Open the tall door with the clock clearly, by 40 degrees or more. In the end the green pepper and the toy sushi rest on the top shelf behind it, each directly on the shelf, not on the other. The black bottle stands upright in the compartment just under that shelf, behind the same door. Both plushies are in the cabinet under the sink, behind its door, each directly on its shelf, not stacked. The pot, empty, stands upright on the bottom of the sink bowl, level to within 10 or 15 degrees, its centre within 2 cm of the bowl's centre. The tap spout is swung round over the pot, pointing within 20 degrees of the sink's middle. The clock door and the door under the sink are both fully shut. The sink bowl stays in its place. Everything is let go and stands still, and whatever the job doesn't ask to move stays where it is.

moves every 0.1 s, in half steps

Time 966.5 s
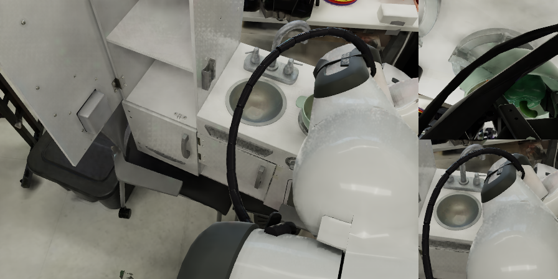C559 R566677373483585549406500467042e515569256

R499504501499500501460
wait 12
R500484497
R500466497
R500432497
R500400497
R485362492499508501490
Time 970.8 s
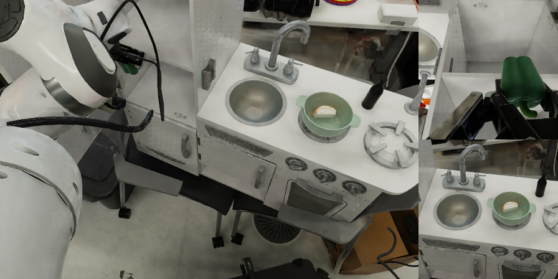C559 R454642389523579556407500537042e468570239

R487486658510498496490
R503482640506498497490
R507476621
R503480595
R499482576
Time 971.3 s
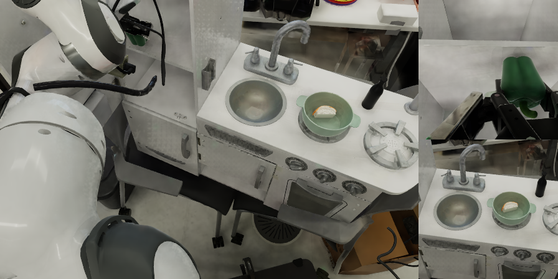C559 R456644414524577560407500537042e468588259

R497492554
R498496537
R500498521
R499494511
R500496500
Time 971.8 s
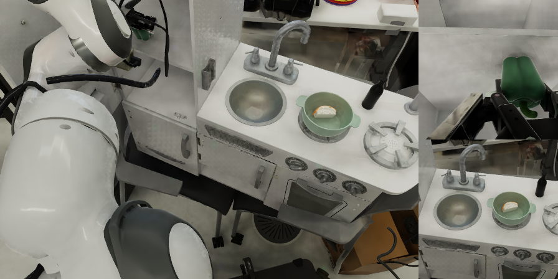C559 R457646420524576560407500537042e470595265

R500500494
R500500494
R500500494
R500500494
R500500494
R500500494
R500500494
R500500494
R500500494
R500500494499498501515
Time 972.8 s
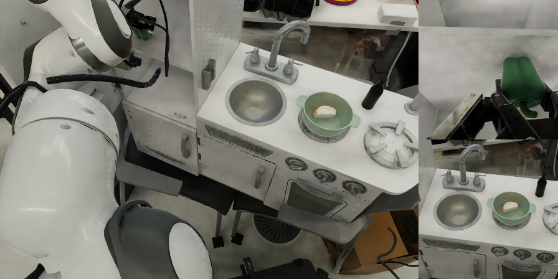C559 R457646420524576560407500537042e470595265

R500500494499498501515
R500500494499498501515
R499496496500498500509
R497484497
R496480498
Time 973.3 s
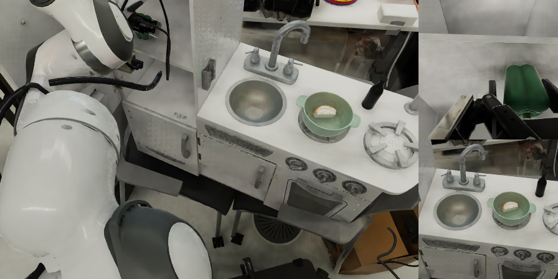C559 R457648419524577560407501536057e470595265

R496482498
R499484496
R499488496
R500494494
R502500496
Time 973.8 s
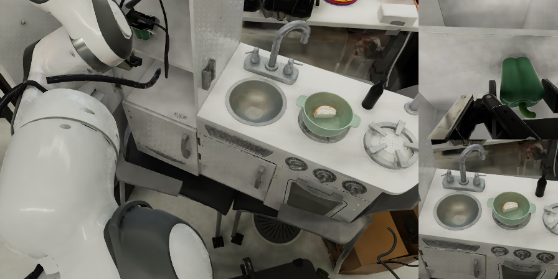C559 R457646419523576561407500536057e470594264

R498488486
R494474478
R485450457
R477430439
R471438397
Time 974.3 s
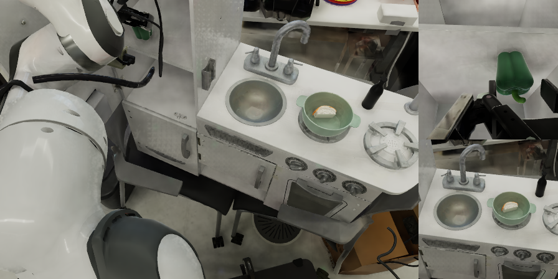C559 R454639415522576561406499535057e468588258

R470454360
R488482327496506501500
R506502305493510504500
R566522320485516511500
R616530345479520516500
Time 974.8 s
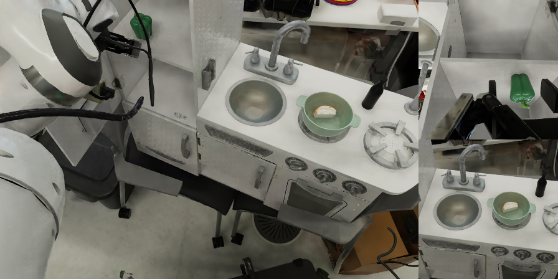C559 R454636387526578556408502539057e468569238

R657530381478522520500
R678522408478526520500
R680516425479526519500
R676510435481526518500
R678510452482530516500
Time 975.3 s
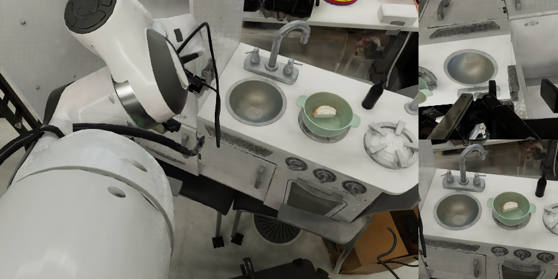C559 R487645370524589539416499554057e484558231

R681510467485536516500
R682512491494542517495
R684516511498548515495
R682520534505554514492
R682524554509558510500
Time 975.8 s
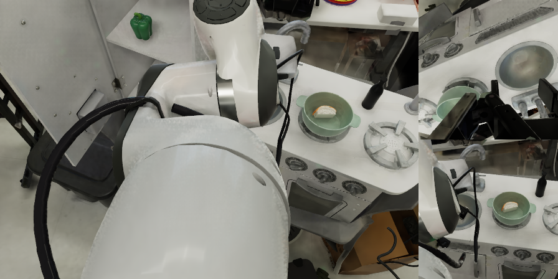C559 R521652365521594528435492576050e493557234

R681530571512560508493
R680532585514560503500
R670534589513556502494
R659532588511554501500
R632526583511546501495
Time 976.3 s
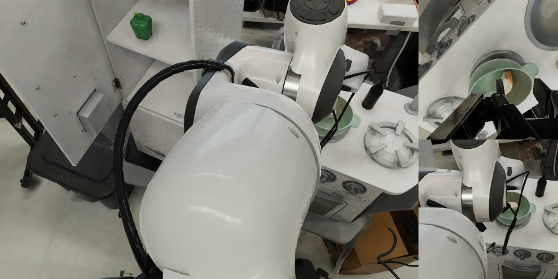C559 R552660371522594526464483592041e494565248

R611522575510540499500
R582514566507532499500
R562508560506526500500
R537502550504518499500
R521498541501512499500
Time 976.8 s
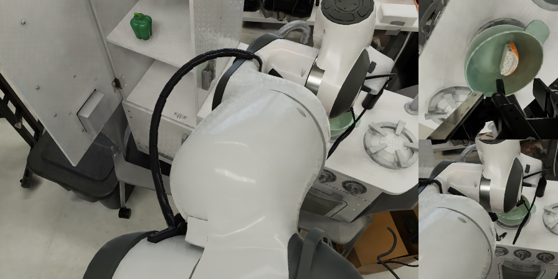C559 R565663376525593526478479595040e496571257

R510496534501510499500
R506494530500508500500
R507494529500508500500
R507494526500506500500
R507492526
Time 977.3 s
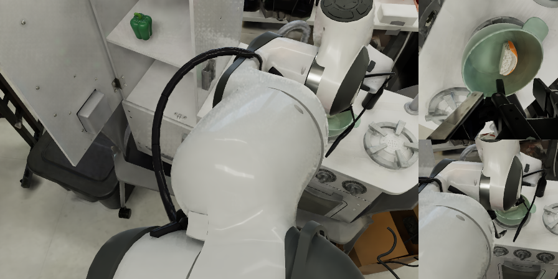C559 R566664378526593525482479596040e497573259

R504488526
R500486521
R497486514
R497490506
R497496500
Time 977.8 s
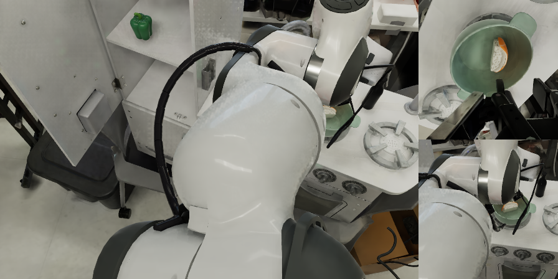C559 R566663381527593525482479596040e497575261

hold
R500500494
R500500494
R500500494
R500500494
R500500494
R499500496
R499500496
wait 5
R503514500500506500500
R507530505500514500500
R507552505500516500500
R510570508501516499500
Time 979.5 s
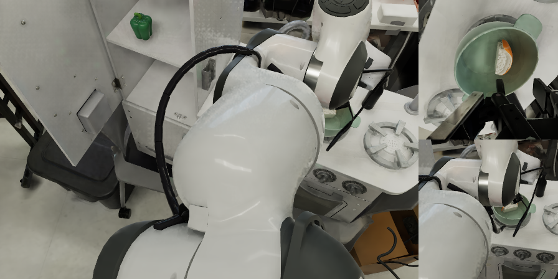C559 R566666379526594523486480597040e497576262

R509578510500512497500
R511580515503508497500
R511570517504506496500
R510562520506504497500
R509550516506504497500
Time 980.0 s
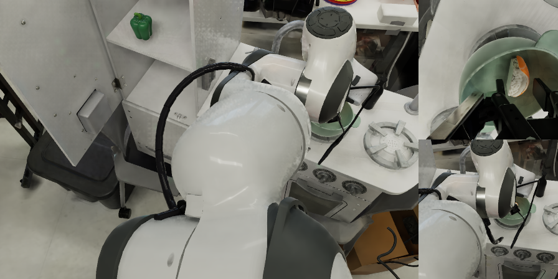C559 R566678379528594521489482598040e496580265

R506542513507504499500
R506530513507504499500
R508520515506504500500
R508514515506504500500
R509510516506504500500
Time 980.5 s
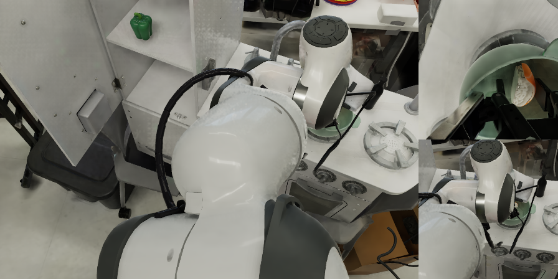C559 R566681378528594521489481598040e496581266

R509510516506504500460
R509510516506504500460
R508510515504502499463
R506508513503502497473
R504508510501500499477
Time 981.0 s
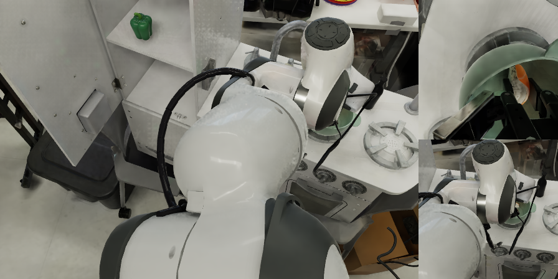C559 R567681380528593523490479597024e496582266

R503508506500500497477
R501508501499500499477
R500506500
R499506499
R500506497
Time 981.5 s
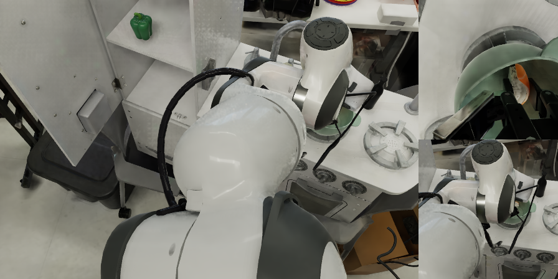C559 R567681381529593524490478597024e496582267

R499506496
R499506496
R499506496
R499506496
R499506496
R499506496
R499506496
R499506496
R499506496
R499488496
R499470496
R499436496
R500402494
R495366488
R487340482496498501490
R438346467492480500490
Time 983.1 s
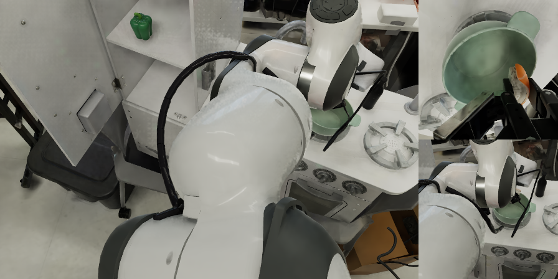C559 R568666384530592525489477597024e495579264

R393364454489464497490
R346400440485448492490
R317434426481436491490
R306456417478428490490
R307464413478426490490
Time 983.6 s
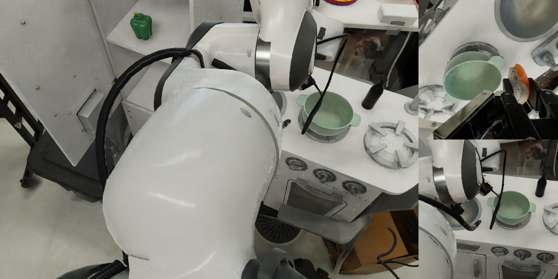C559 R539650381529591528458486590024e490567250

R314464418482426489490
R318462422484428488490
R320464436491436487490
R322464451496442484490
R324466473505454482490
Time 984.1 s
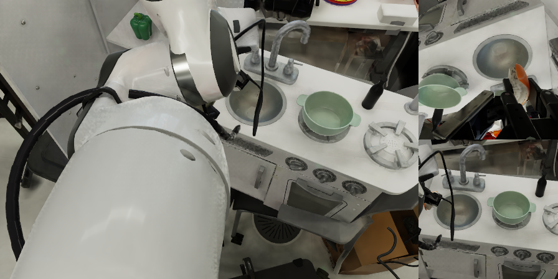C559 R503644374527590534426497567024e486560237

R326468493514464479490
R335472523521476478490
R343476548526482479490
R390486590525490480490
R431496623522494480490
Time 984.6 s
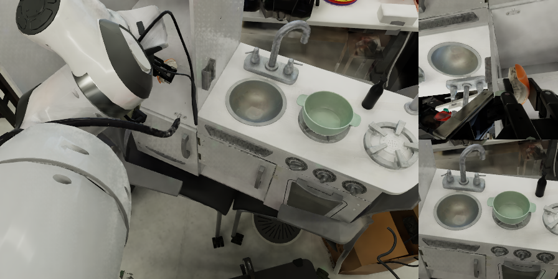C559 R471641380529582548417498555024e477563236

R474502640515498484490
R496506647509500489490
R512502638505500493490
R517494623502498493490
R517494596499498493490
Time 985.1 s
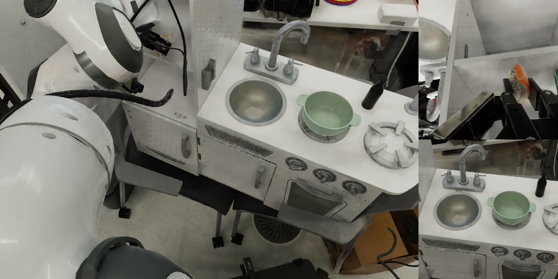C559 R470645403533578554417497556024e470578252

R512498576497496494490
R510504550495496494490
R510508532495496494490
R509506516496498496490
R508502506496498496490
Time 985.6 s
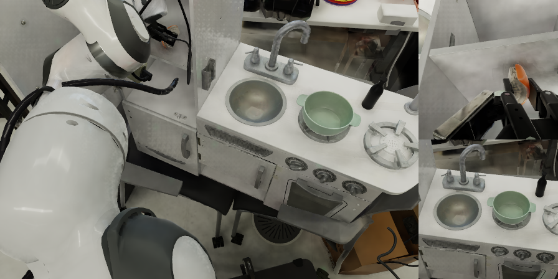C559 R472649412534577554417497556024e471587260

R507502496494498497490
R508506490494498497490
R508506490494498497490
R508506490494498497490
R508506490494498497490
R508506490494498497490
R508506490494498497490
R508506490494498497490
R508506490494498497490
R508506490494498497490
R503502494
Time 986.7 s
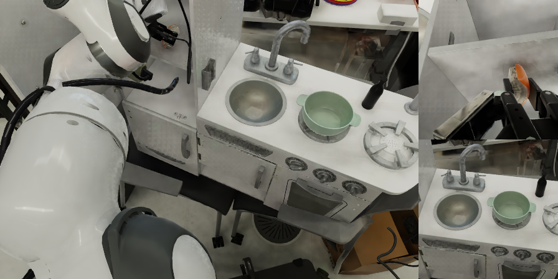C559 R472649412534577554416498555024e471587261

R499498499
R499498499496498498515
R499498499496500498515
R499498499496500498515
R499492499496498498508
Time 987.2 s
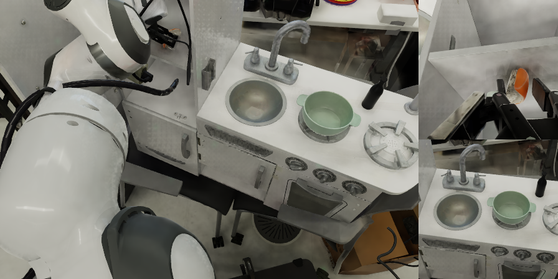C559 R472651412534578553417499555039e471588261

R499484501
R499478501
R499478501
R499484499
R499492496
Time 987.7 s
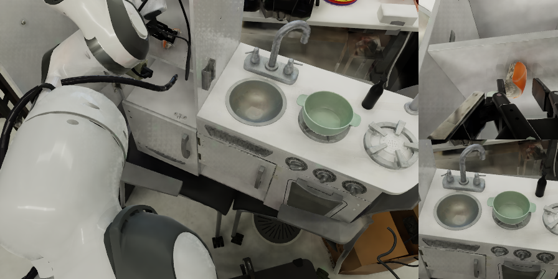C559 R472648413534578553416500554039e471588261

R499498496
R500500494
R496486484
R494472473
R487450447
R482434421
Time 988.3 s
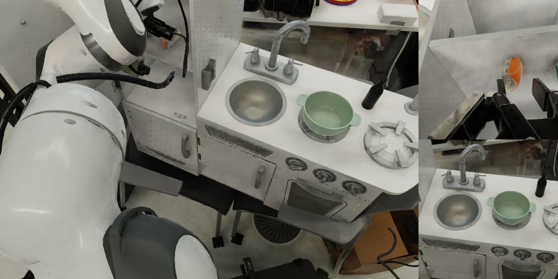C559 R470644411533578553416499554039e471585259

R477438377
R476448340
R495472307496506501500
R516494288493506507500
R575522310484508515500
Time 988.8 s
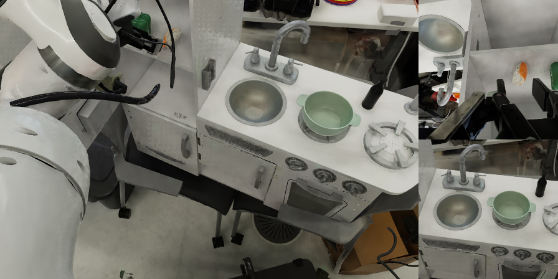C559 R467634388536578551416503555039e472569240

R625542337478508523500
R666554376473510527500
R686554404473512527500
R685552429476514527500
R680550445479518525500
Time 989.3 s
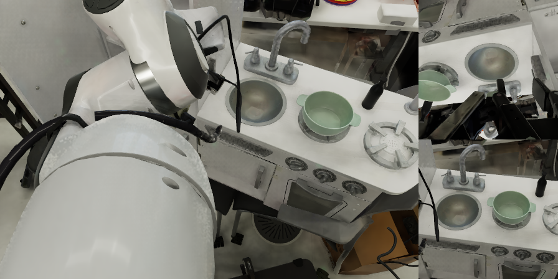C559 R498642369529590534421502562039e489557231

R677550460483524520500
R675550473487530515500
R678550484488534511500
R680552496491538505500
R684554506491542502500
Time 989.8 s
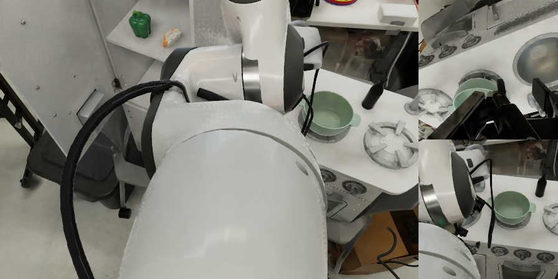C559 R531650363523595520434500575039e496557236

R686554514492544500500
R676550518492540497500
R665546520492538494500
R638538521492532494500
R617532521493528495500
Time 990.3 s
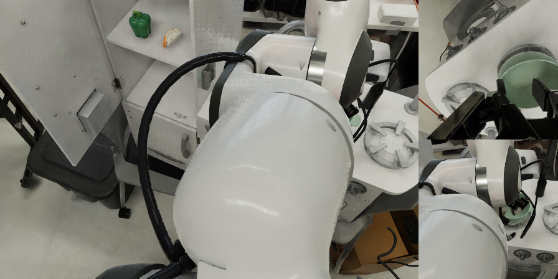C559 R561659362524597509453503588039e498565249

R590522521496522496500
R571516519497518494500
R547510516497512494500
R531504513499508496500
R519500512500506494500
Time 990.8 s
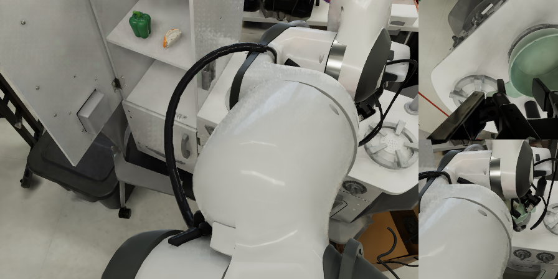C559 R570662364525597505459505591039e501570256

R517500509502504496500
R514500506502504496500
R515500505502504496500
R515500505502504496500
R514500503
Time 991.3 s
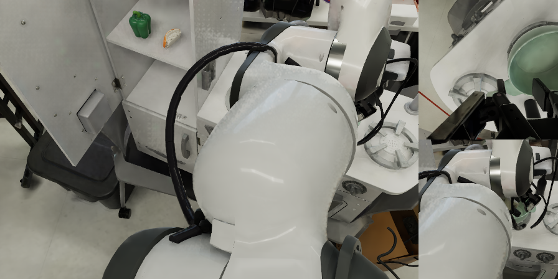C559 R570662364525597505459505591039e501570257

R510500502
R506498503
hold
hold
hold
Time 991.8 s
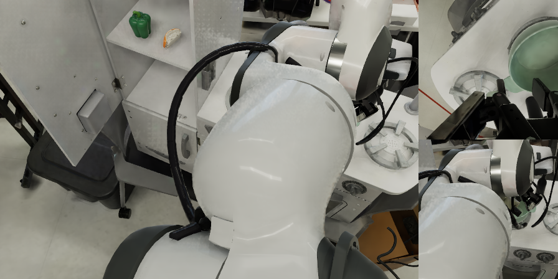C559 R572662365526596505461506592039e501571258

hold
hold
R503514497503500503500
R509530495505500509500
R509552495505500509500
R507568493503498506500
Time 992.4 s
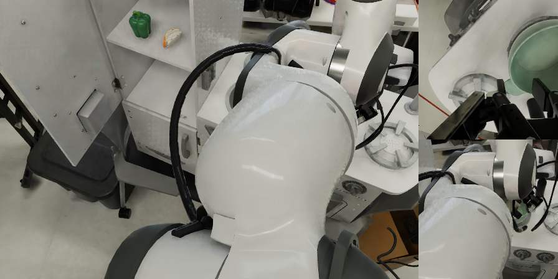C559 R572665365524597507463503593039e501572258

R503570494501496504500
R497566497500494503500
R494552497500494503500
R494542497501494504500
R496526496501494504500
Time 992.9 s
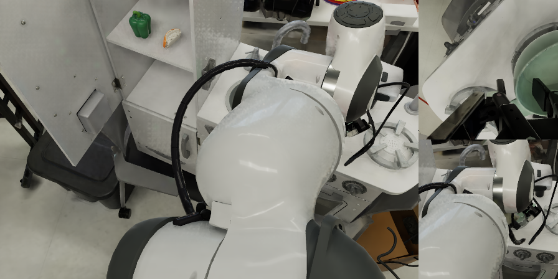C559 R573675364525597506464503593039e500575261

R496516496501494504500
R497508497501494504500
R496506498501494504500
R496506498501494504461
R494506497501494504461
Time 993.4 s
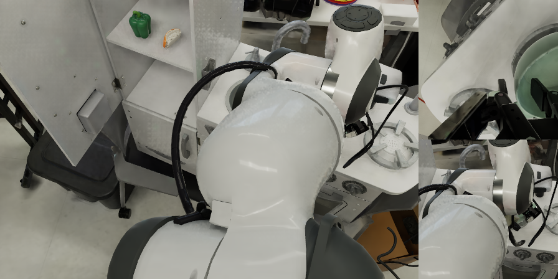C559 R573676364525597507463503593030e500575261

R496504496501494504465
R496502496501496504475
R496498496501496504485
R490494498501498504494
R493496498501500501495
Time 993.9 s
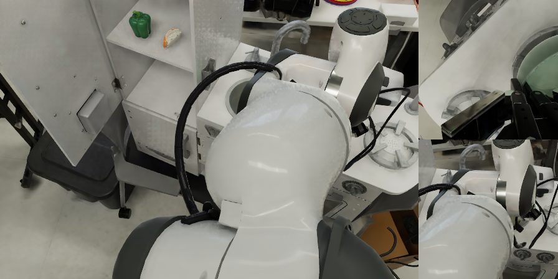C559 R573677364523597507461502592005e502574261

R496496498500500500495
hold
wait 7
R501480499
R499462499
R476452519500484497495
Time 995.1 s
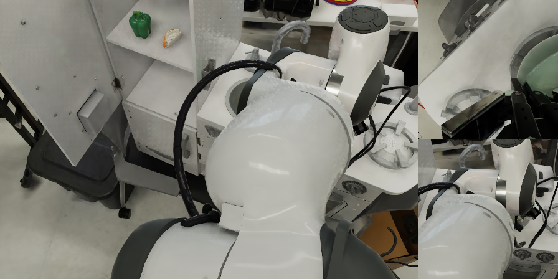C559 R572674365522597509460501592005e502573260

R453450537501468499495
R422466563501446499495
R403482583503430497495
R399496600503422494495
R404506609505418493495
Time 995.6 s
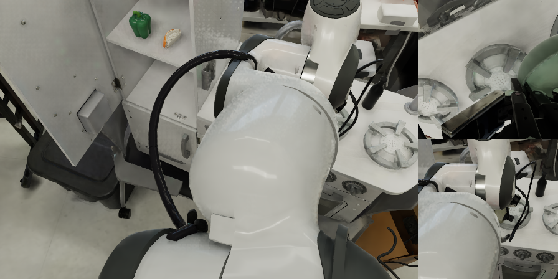C559 R555669376518597519430499571005e501572258

R413514612505418493495
R424522615507418493495
R444554599506434495495
R461584585504452496495
R482604560501472499495
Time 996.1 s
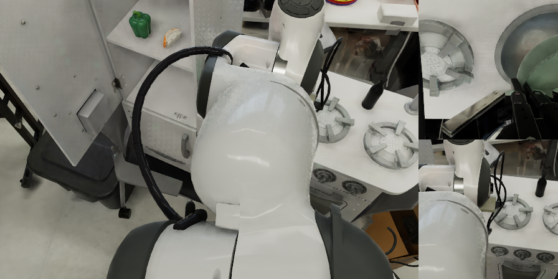C559 R539673391510595529406499535005e502576263

R495612542501486499495
R503600530500494500495
R506586522
R508568517
R511556515
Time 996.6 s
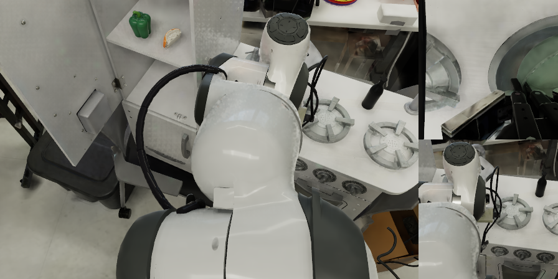C559 R537688393510595528405501531005e502583268

R512546513
R511542512
R509540510
R508538506
R508532506
